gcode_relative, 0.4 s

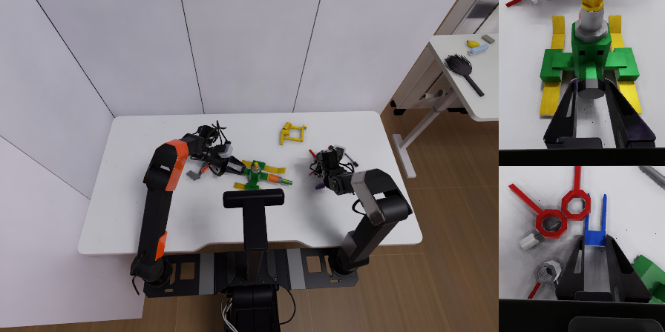R 340 -328 15, 64 -28 -72, -39 -92 1, 22. L 331 18 43, -28 -88 -38, -95 31 0, 29. Camera -144 24 921, 49 -3 -87, -5 -100 1

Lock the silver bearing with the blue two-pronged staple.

T1 G91 G1 X-1.3 Y-3.1 Z3.3 A0.2 B-0.6 C0.1 S0.0
T2 G91 G1 X0.0 Y0.0 Z0.0 A0.0 B0.0 C0.0 S23.1
